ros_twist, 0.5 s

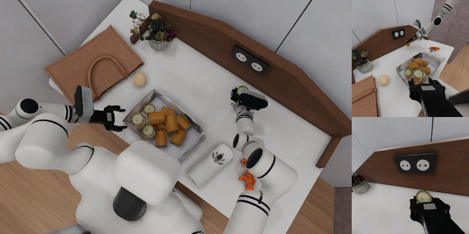R 548 -45 94, 71 32 -63, 31 -94 -13, 51. L 166 260 159, 52 -51 -68, -71 -71 -1, 61. Camera 76 -66 1118, 22 17 -96, 59 -81 -1

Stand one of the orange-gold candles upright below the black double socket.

right_twist: {linear: {x: 0.005, y: 0.002, z: -0.028}, angular: {x: -0.17, y: -0.06, z: 0.03}}
right_gripper: {position: 0.037}
left_twist: {linear: {x: 0.000, y: 0.000, z: 0.000}, angular: {x: 0.00, y: 0.00, z: 0.00}}
left_gripper: {position: 0.062}
